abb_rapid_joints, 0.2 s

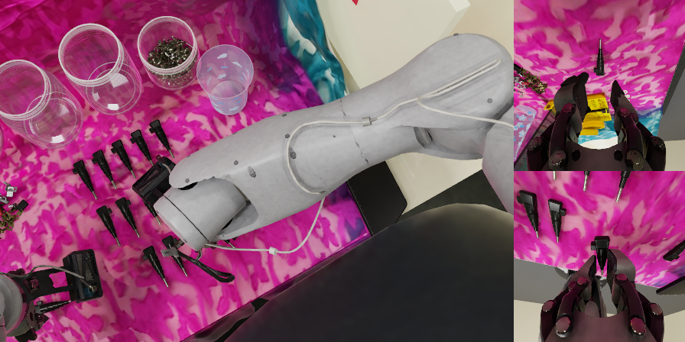R joints -11 -81 -18 -83 21 57 47, 314 26 62, -4 3 -100, 29 -96 -4, 13. L joints 6 -30 22 -100 56 -45 -38, 344 312 85, 0 0 -100, -97 23 0, 27. Camera 195 22 1050, 17 -10 -98, -49 -87 0
T_ROB_R: MoveAbsJ [-11.4,-81.4,-18.1,-82.9,21.3,57.2,46.7], vmax, fine, tool0;
T_ROB_R: g_MoveTo 13.5;
T_ROB_L: MoveAbsJ [5.7,-30.4,21.6,-99.8,56.1,-45.3,-38.2], vmax, fine, tool0;
T_ROB_L: g_MoveTo 27.5;

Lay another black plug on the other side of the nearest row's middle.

T_ROB_R: MoveAbsJ [-4.1,-91.6,-30.8,-76.1,58.4,57.1,20.7], vmax, fine, tool0;
T_ROB_R: g_MoveTo 0.0;
T_ROB_L: MoveAbsJ [2.8,-31.1,25.3,-99.8,55.4,-44.0,-37.2], vmax, fine, tool0;
T_ROB_L: g_MoveTo 27.9;
